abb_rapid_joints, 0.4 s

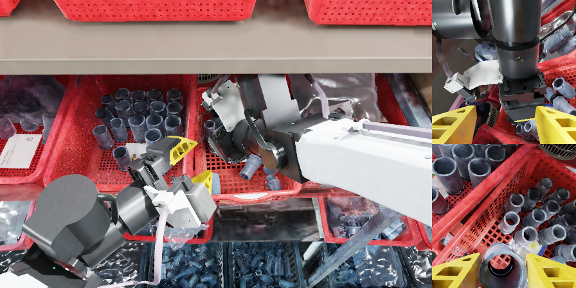R joints 24 99 58 -4 -4 -17, 410 -32 154, 61 35 -71, 62 -77 15, 33. L joints -26 76 14 59 21 51, 293 20 239, 68 -73 -5, -49 -41 -77, 47. Camera 52 -5 617, 58 -1 -81, -1 -100 0
T_ROB_R: MoveAbsJ [24.3,99.4,58.0,-4.2,-3.7,-16.5], vmax, fine, tool0;
T_ROB_R: g_MoveTo 33.3;
T_ROB_L: MoveAbsJ [-26.4,76.4,14.4,58.9,20.7,51.0], vmax, fine, tool0;
T_ROB_L: g_MoveTo 47.3;

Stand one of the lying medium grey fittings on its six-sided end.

T_ROB_R: MoveAbsJ [23.7,110.5,71.3,-13.5,-5.0,-8.6], vmax, fine, tool0;
T_ROB_R: g_MoveTo 0.0;
T_ROB_L: MoveAbsJ [-26.1,76.0,14.0,58.9,21.4,50.1], vmax, fine, tool0;
T_ROB_L: g_MoveTo 47.2;
